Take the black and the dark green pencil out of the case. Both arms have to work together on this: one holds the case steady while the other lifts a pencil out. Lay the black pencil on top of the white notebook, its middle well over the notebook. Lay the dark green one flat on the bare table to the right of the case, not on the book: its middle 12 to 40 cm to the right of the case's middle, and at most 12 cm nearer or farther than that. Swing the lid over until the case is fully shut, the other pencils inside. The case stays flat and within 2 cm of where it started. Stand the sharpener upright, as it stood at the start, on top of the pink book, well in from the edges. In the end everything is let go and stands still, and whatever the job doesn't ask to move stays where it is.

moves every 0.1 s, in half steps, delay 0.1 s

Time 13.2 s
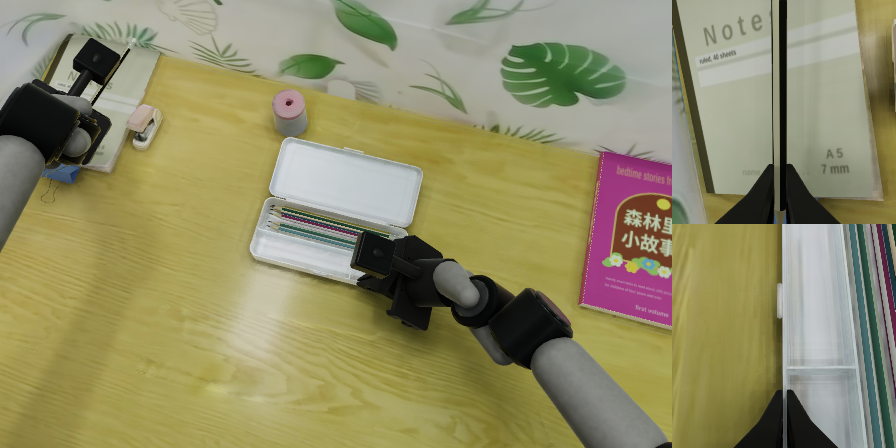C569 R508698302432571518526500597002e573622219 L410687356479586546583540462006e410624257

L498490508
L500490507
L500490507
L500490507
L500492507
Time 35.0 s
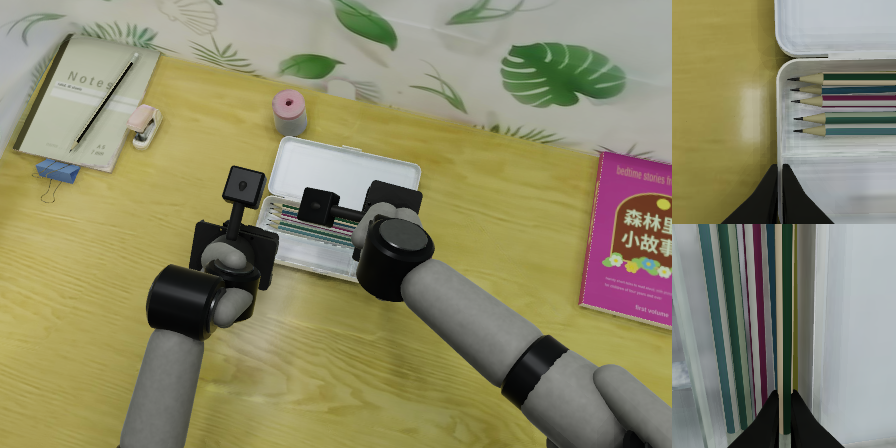C569 R516699321497596528525474593006e556615241 L472697319515581556597501474002e445663217

R496488498
R495494496
R496494498
R493494497
R493494497
R495494499
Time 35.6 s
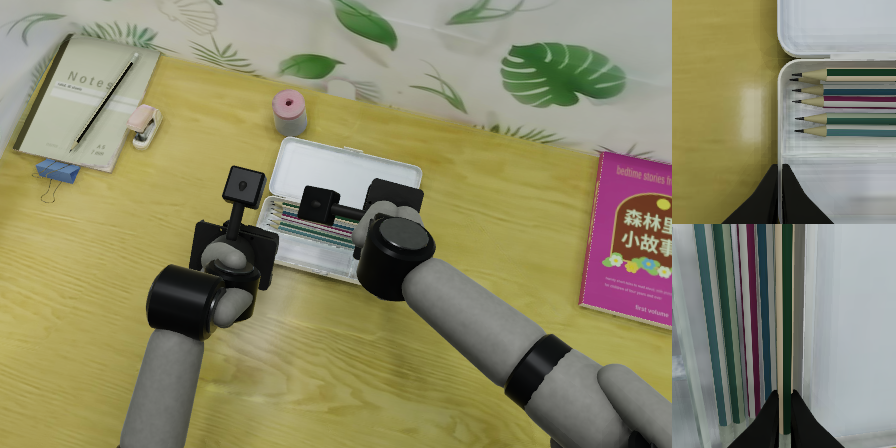C569 R516698321498596528525473593006e556615241 L472697319515581556597501474002e445663217

R496496498
hold
hold
hold
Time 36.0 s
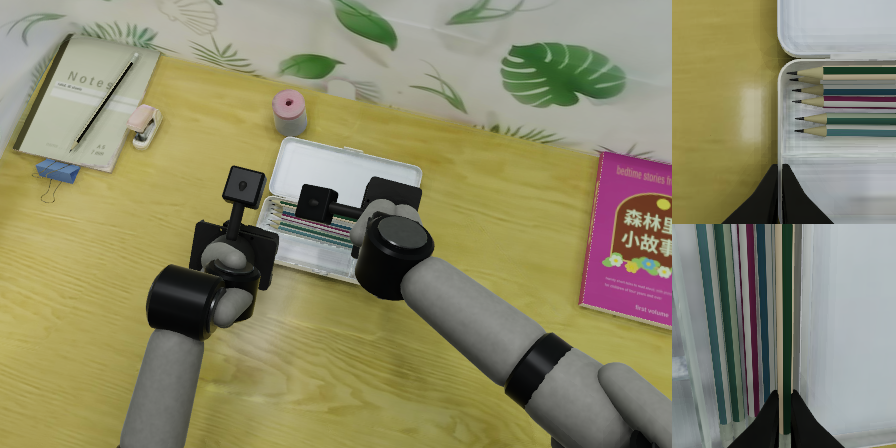C569 R515697321497596528525473593006e557614241 L472697319515581556597501474002e445663217

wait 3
R500478500
R502454499
R520450490497494499500
R540464478495490499500
R562488463490488499500
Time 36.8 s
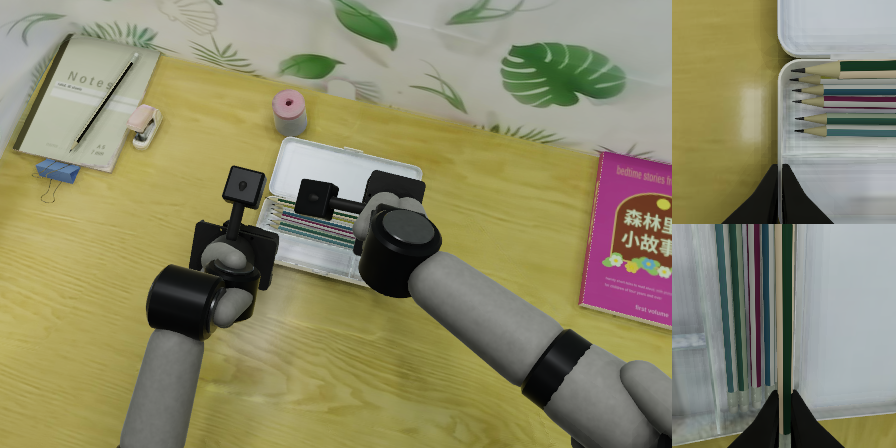C569 R516690319496596526523475594006e560609240 L472697319515581556597501474002e445663217

R567496457490488499500
R551498469493492500500
R549498468493490500500
R552498462489486502500
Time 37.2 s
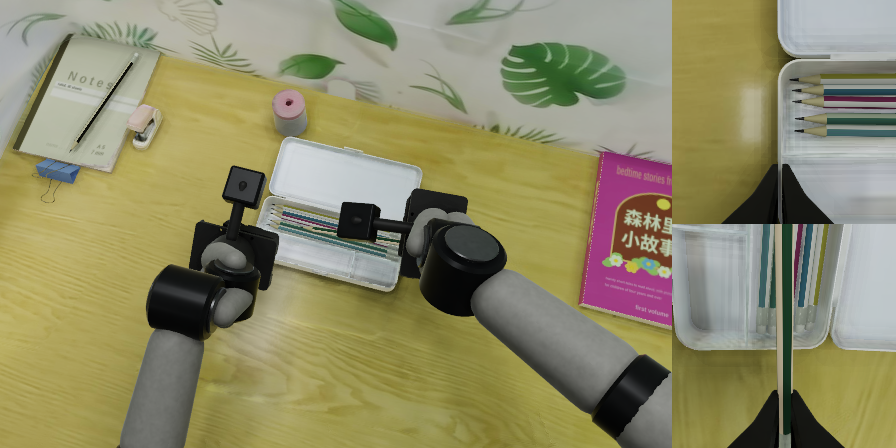C569 R528689311495598519516482597006e569602233 L472697319515581556597501474002e445663217

R544498469492490502500
R555502471493492500500
R552506462491486501500
R540504469493486500500
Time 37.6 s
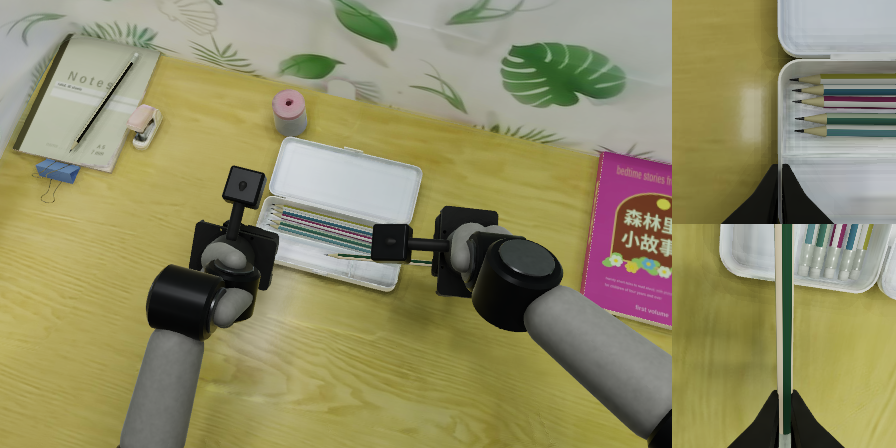C569 R536689304492599512507489599006e574598228 L472697319515581556597501474002e445663217

R551506469493488500500
R556510466489484502500
R547510469490488499500
R553520475492494495500
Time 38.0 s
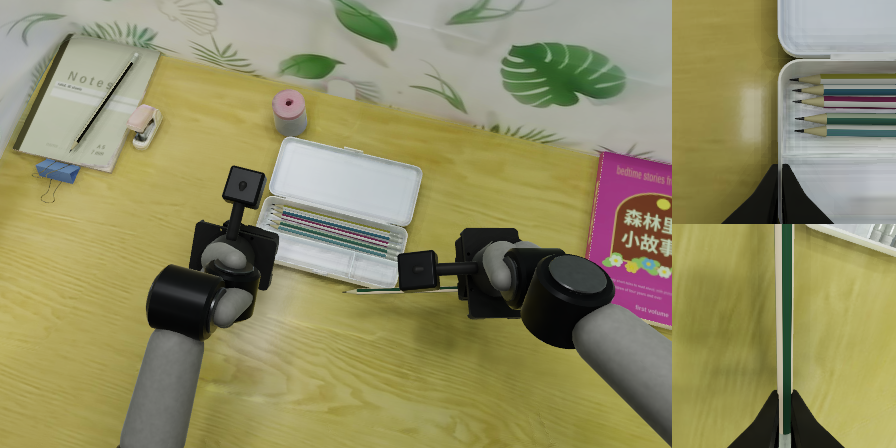C569 R544690297489599504497496600006e577594223 L472697319515581556597501474002e445663217

R538522477493492500500
R533524478494490501500
R525530483496496500500
R514532492
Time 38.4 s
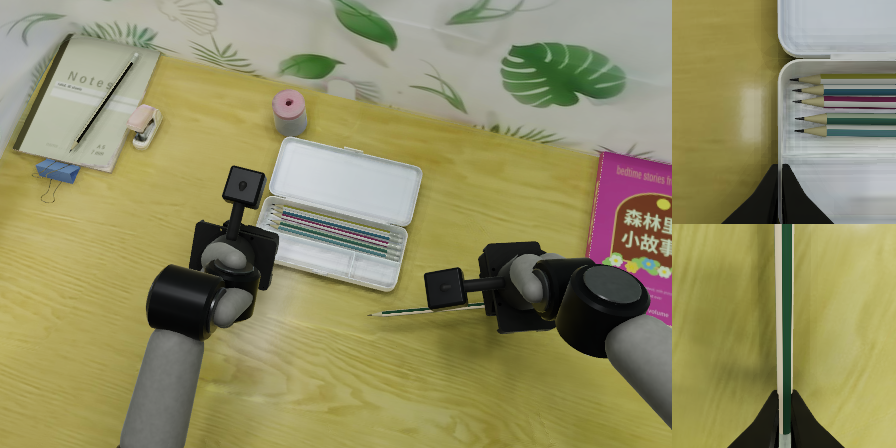C569 R551694293490599499491500600006e578594221 L472697319515581556597501474002e445663217

R503528498
R498522504
R498518504
R499516505
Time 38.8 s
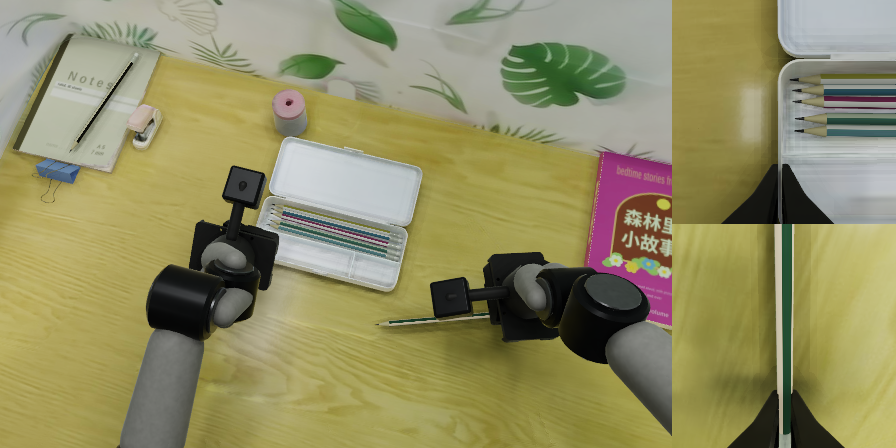C569 R552698291490599497492502600006e578596221 L472697319515581556597501474002e445663217

R500516504
R500514507
R500514507
R500512507
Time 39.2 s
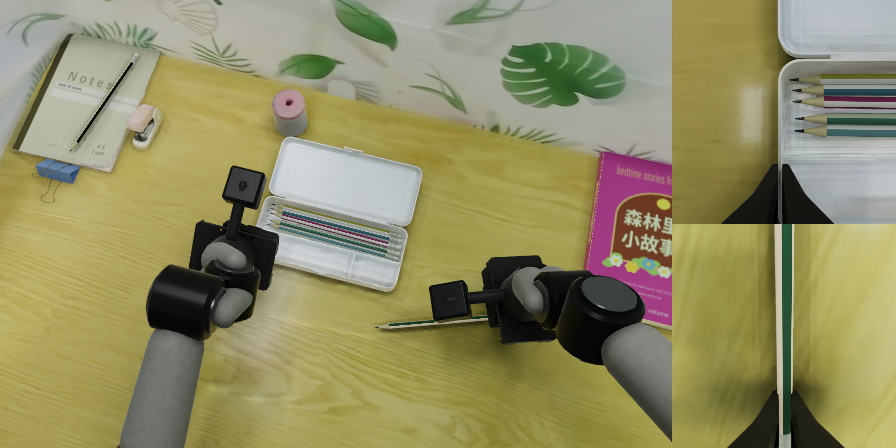C569 R552700291490599497492502600006e578598222 L472697319515581556597501474002e445663217

R499508505
R500506507
R500504507
R500504507
R500504507
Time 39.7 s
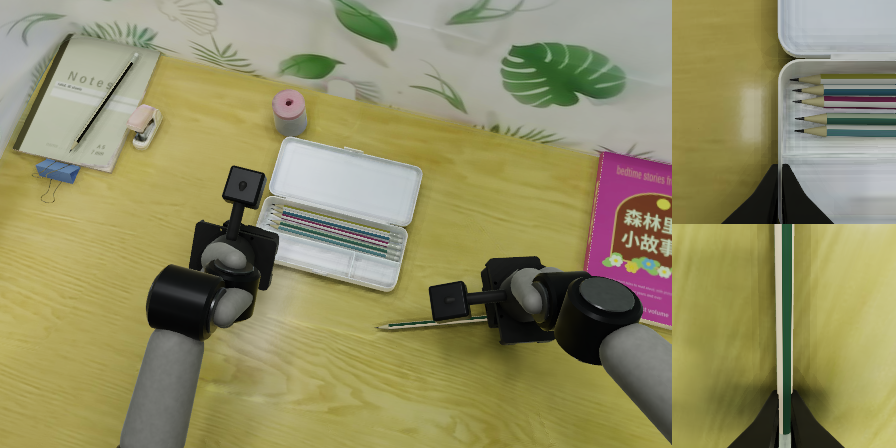C569 R552701291490599497492502600006e578598222 L472697319515581556597501474002e445663217

R498504504
hold
hold
hold
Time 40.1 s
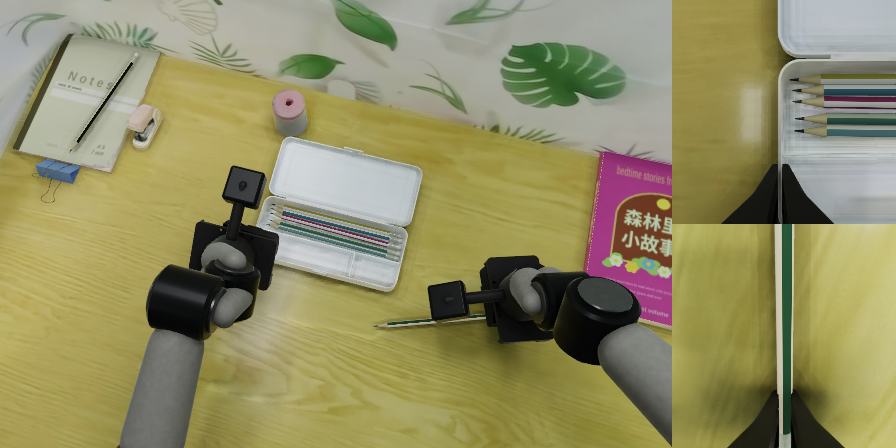C569 R552702292490599498491501600006e577599222 L472697319515581556597501474002e445663217

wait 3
R501500502500500500514
R501500502500500500512
R500500500500500500508
hold
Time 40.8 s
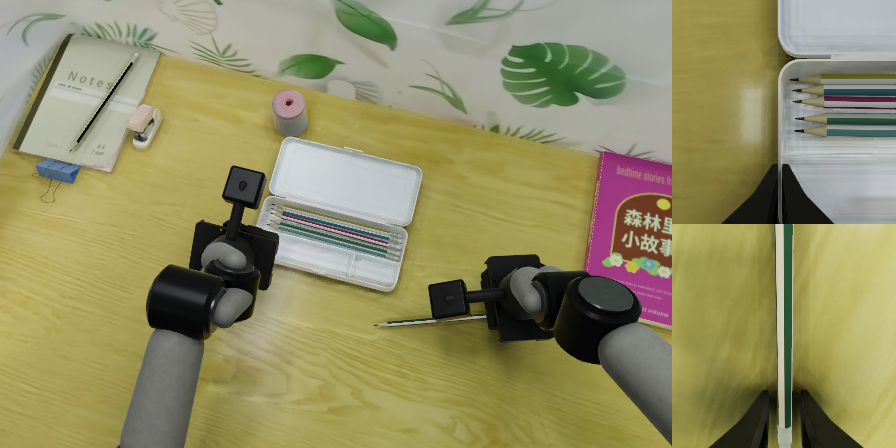C569 R552702292490599498492501600017e577599222 L472697319515581556597501474002e445663217

hold
hold
R497460507
R493420516
R493424527513494502500
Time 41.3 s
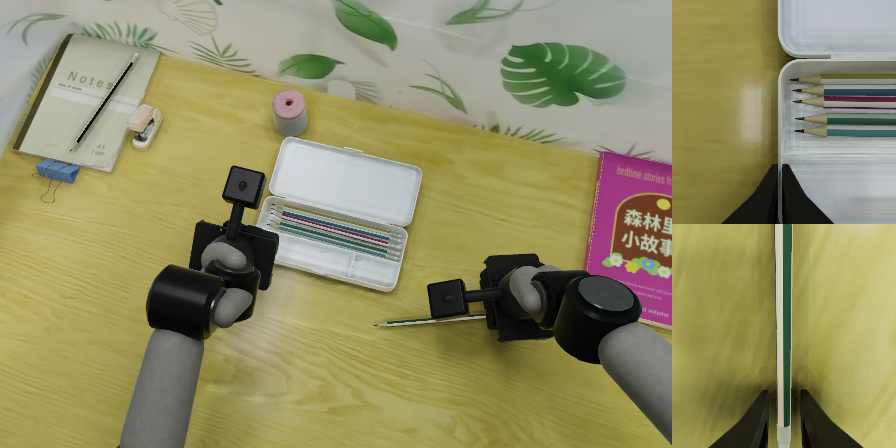C569 R551699292489599498491501600017e578598222 L472697319515581556597501474002e445663217

R498452536524490504500
R495482531527486507500
R489488532529486508500
R485486542531486509500
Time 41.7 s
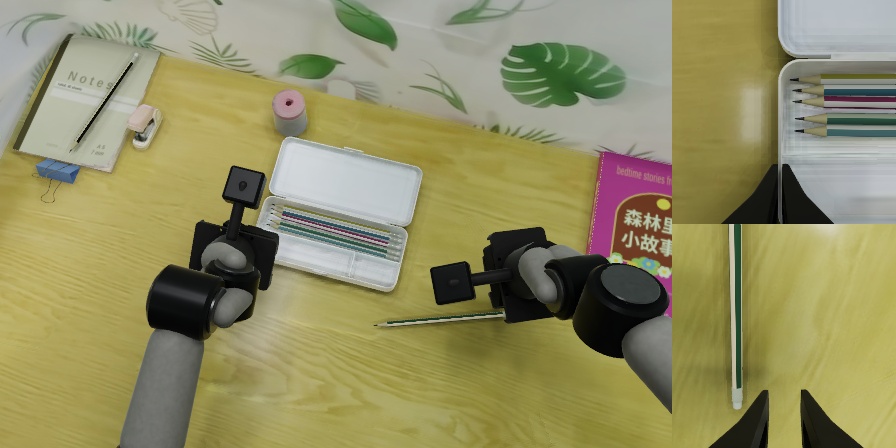C569 R549690300485598513484485597017e579593220 L472697319515581556597501474002e445663217

R485484544531484509500
R486486543531484509500
R490490541530486510500
R489494539529488508500
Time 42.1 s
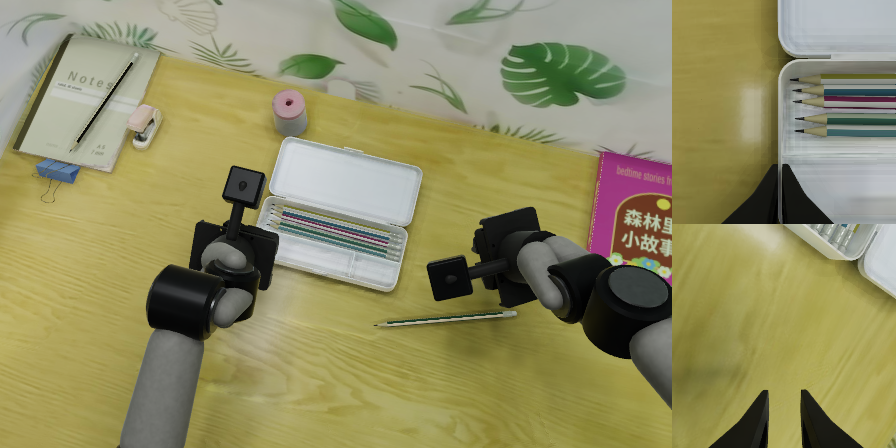C569 R545686309476591533475461589017e580596219 L472697319515581556597501474002e445663217

R486496539529486508500
R478500544531484509540
R478504548531486509540
R473510552530486510530
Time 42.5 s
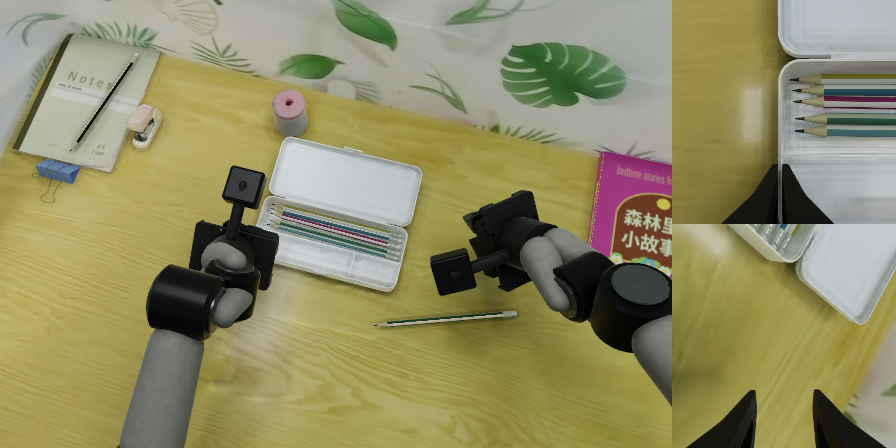C569 R543685318466580549469441575039e579601221 L472697319515581556597501474002e445663217

R467514553530484510511
R476512533516490507500
R478516525513492506500
R479514531518490506500
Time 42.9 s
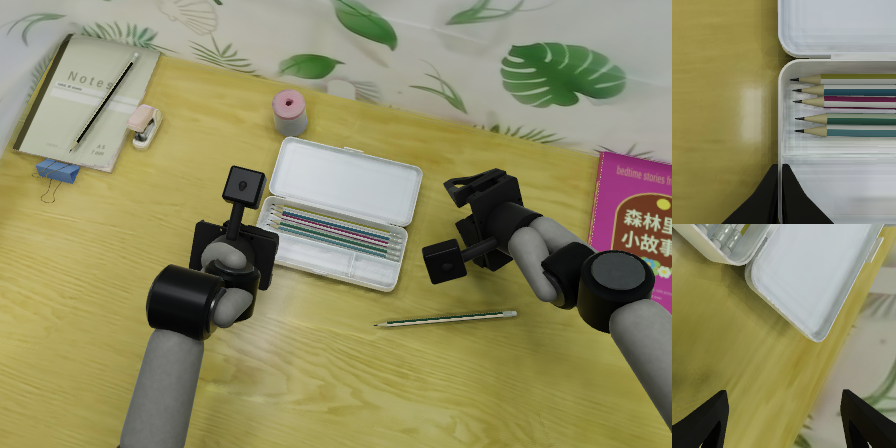C569 R538687327457569558466428561059e574609226 L472697319515581556597501474002e445663217

R483516534520492506500
R479514515510494505500
R482510513508496505500
R490504518509496504500
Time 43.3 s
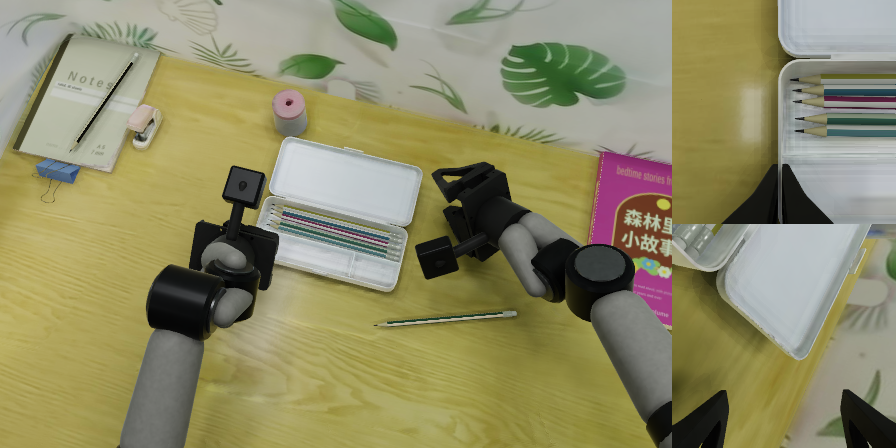C569 R535689332452561563466421551059e569615229 L472697319515581556597501474002e445663217

R493506516509496504500
R488508512507496503500
R492506510505496501500
R492504510505496501500
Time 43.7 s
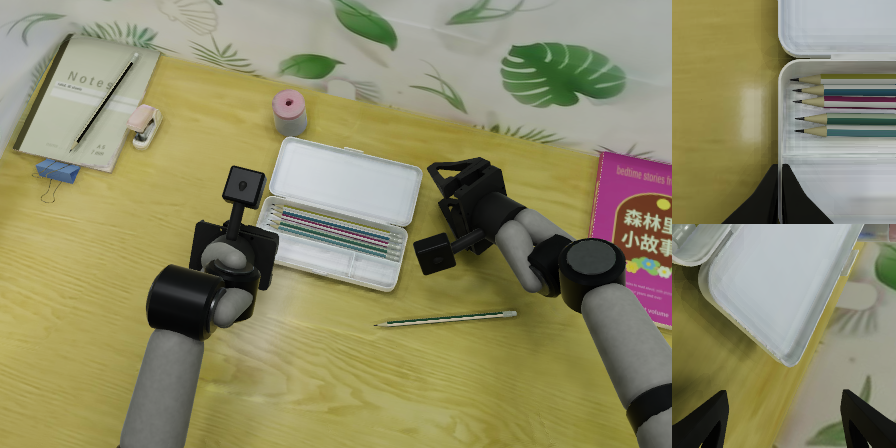C569 R534690335449557565466418545059e566618232 L472697319515581556597501474002e445663217

R494502509507498503500
R494504509507498503500
R492506507
R496504505
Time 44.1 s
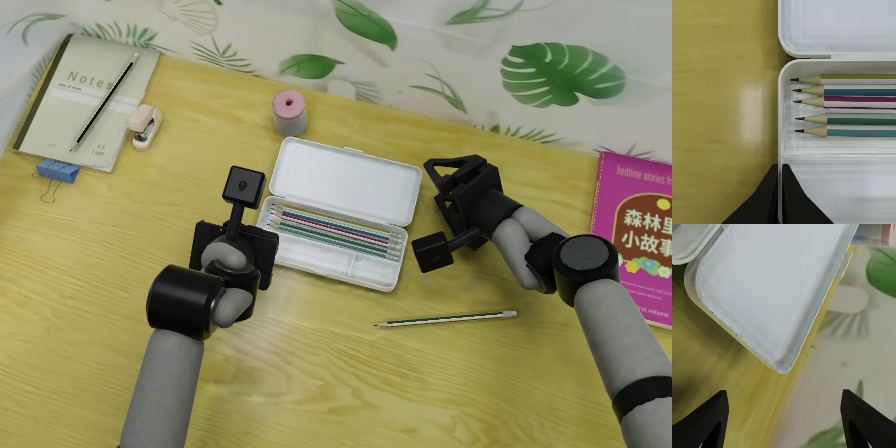C569 R533691337447553566466415541059e563620234 L472697319515581556597501474002e445663217

R497500502
hold
hold
hold
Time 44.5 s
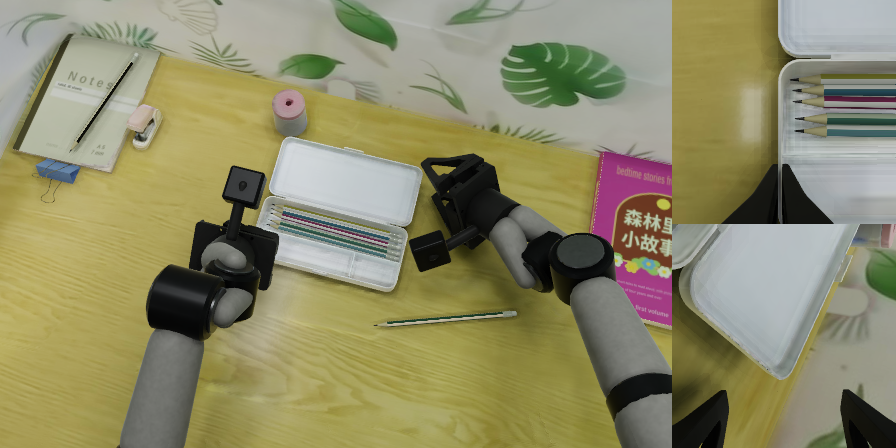C569 R532691337447553566466415541059e562620235 L472697319515581556597501474002e445663217

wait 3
R489510505 L500500500500500500490
R478518511
R463520513
R458514511
R461506509e487520501
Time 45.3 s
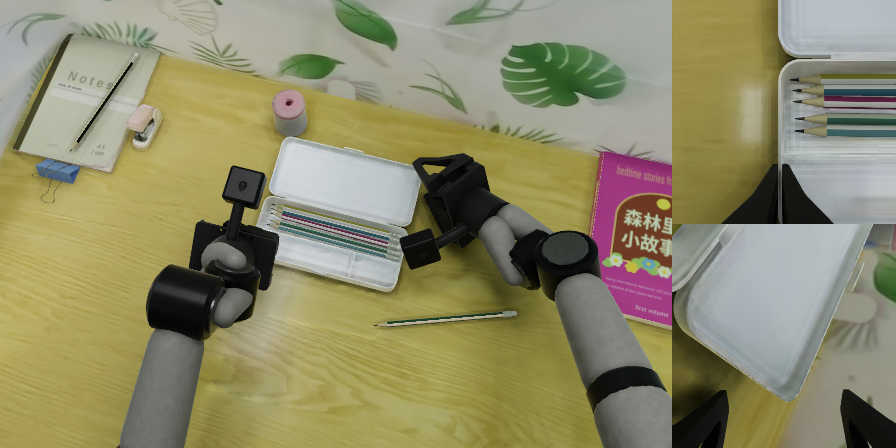C569 R529694339447553566466415541059e559622237 L472697319515581556597501474002e445663217

R468502510e491518496
R478492506
R486476508
R488456507500492500500
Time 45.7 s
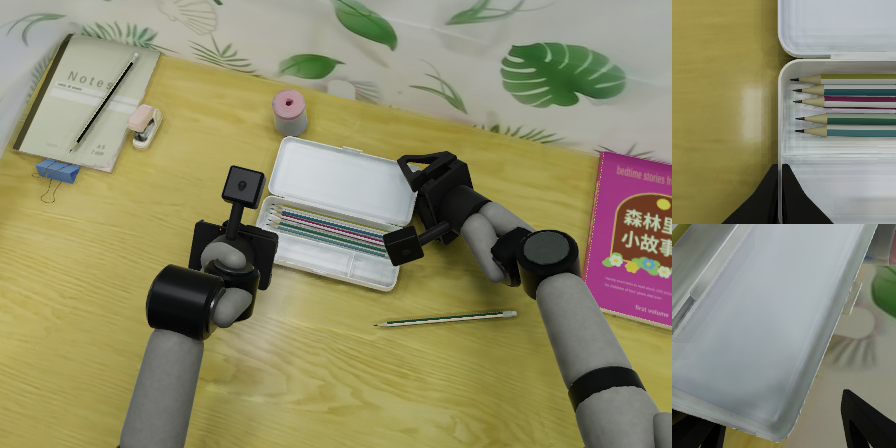C569 R525694340448553567467415541060e558624237 L472697319514581556597501474002e445663217

R485442507502484499500
R483430499503480501500
R480430491503480501500
R477438474502478499500
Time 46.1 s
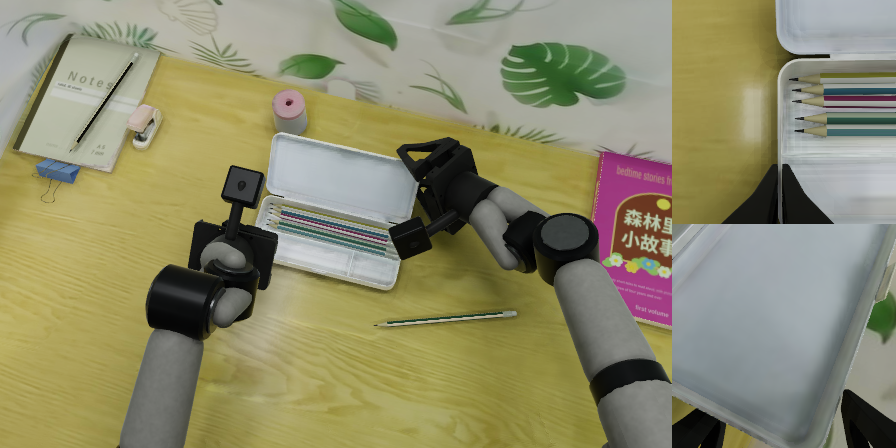C569 R524685340442552562464415538060e561620236 L472697319514581556597501474002e445663217

R477444465501478497500
R479456457499480498500
R481464453499484498500
R485480453499490498500
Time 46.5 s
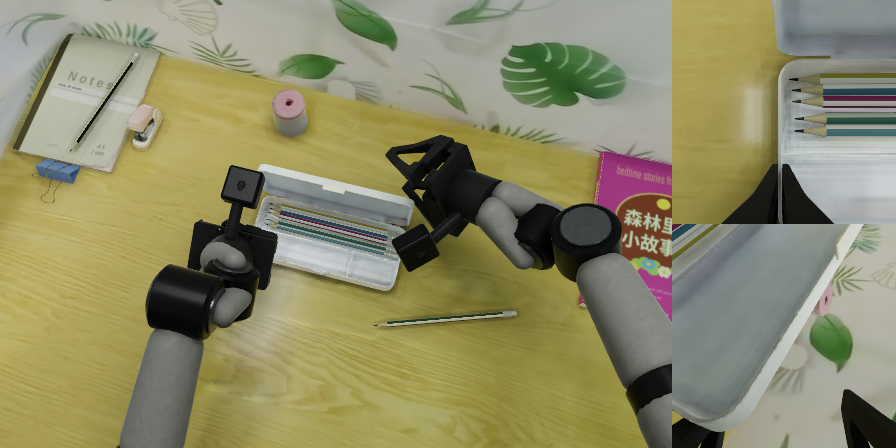C569 R519675332433551554460414532060e567615233 L472697319514581556597501474002e445663217

R491490454
R498496466 L501500502500500500516
R498500473 L501500502500500500516
R498504480 L495472491500500500513
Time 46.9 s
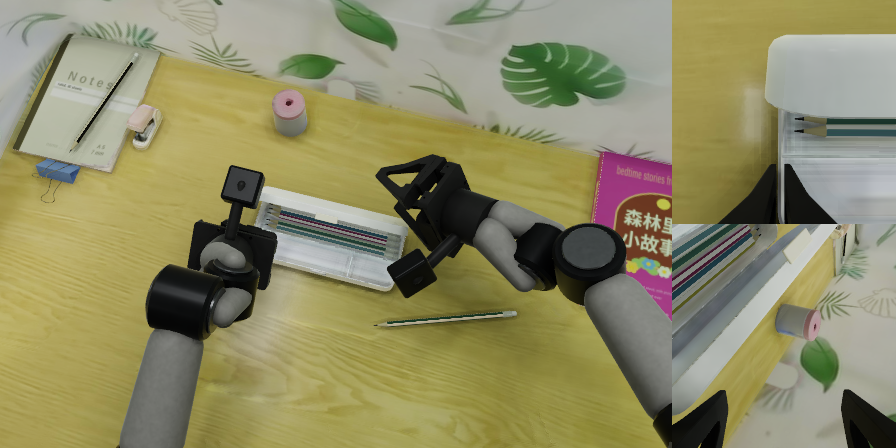C569 R516672325431551552459414530060e572612228 L472697319514581556597501474010e445663217

R495508480 L490444483
R497508483 L490442487
R496508481 L467464504
R495508480 L443476514
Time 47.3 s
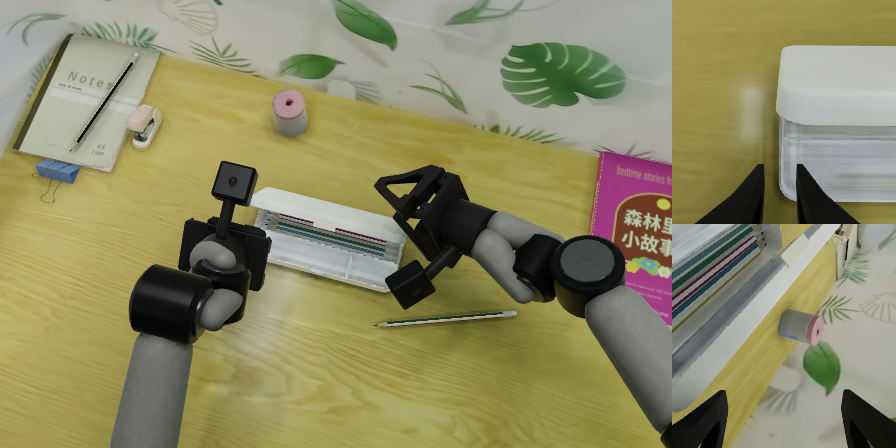C569 R516673322432552552458414530060e574611226 L471689317515581556597500474017e444663217

R493508481 L440478517
R493514476 L444476520
R491514473 L443478518
R492514475 L439480518
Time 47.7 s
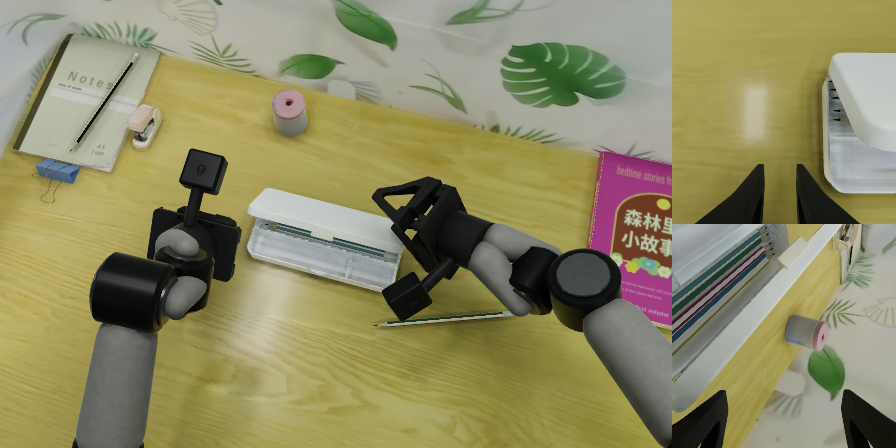C569 R515674318432552552458415530060e575610224 L461686319515582555596500474017e438662220

R492520472 L470486511
R491524470 L501494502
R489534467
R492534472
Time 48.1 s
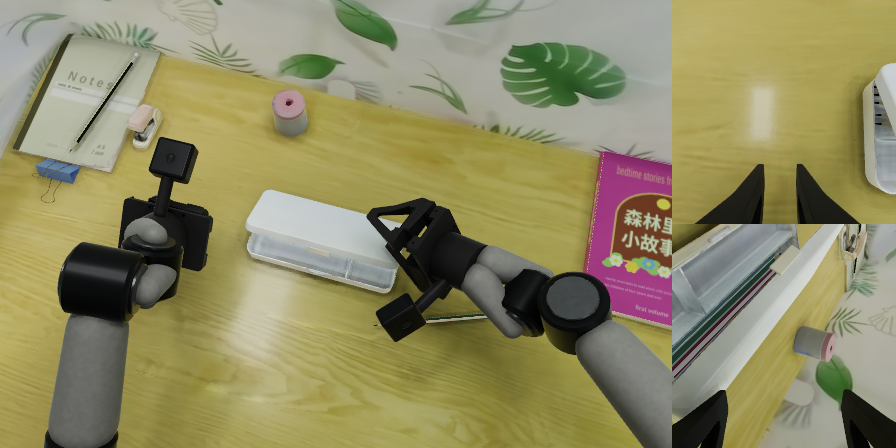C569 R513678313432552551458415531060e576611221 L455684321514582556597501475017e434662221

R495524480
R494520487
R494518490
R495516491
